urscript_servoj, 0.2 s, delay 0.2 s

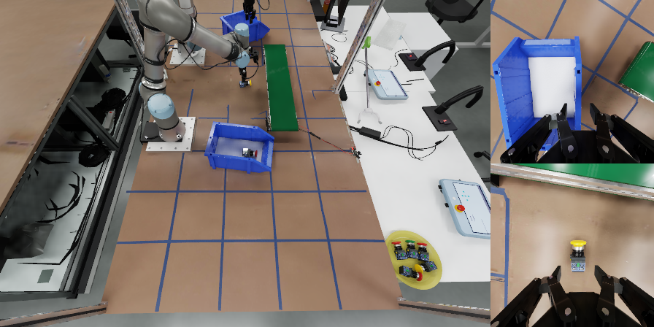R joints 123 -69 109 -131 -91 23, 401 37 62, 0 0 -100, 17 -98 0, 70. L joints -56 -90 -117 -63 90 4, 448 515 168, 0 -1 -100, 50 -87 1, 50. Camera 408 -1133 1016, 1 49 -87, 100 -1 0
servoj([2.1397, -1.2041, 1.9012, -2.2909, -1.5825, 0.3967]) # right
rq_move(54) # right
servoj([-0.9700, -1.5744, -2.0354, -1.1029, 1.5659, 0.0777]) # left
rq_move(111) # left

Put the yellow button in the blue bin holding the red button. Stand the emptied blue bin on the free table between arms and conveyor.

servoj([2.1354, -1.1623, 1.9223, -2.3474, -1.5838, 0.4026]) # right
servoj([-0.9706, -1.6056, -2.0707, -1.0370, 1.5661, 0.0772]) # left
rq_move(110) # left
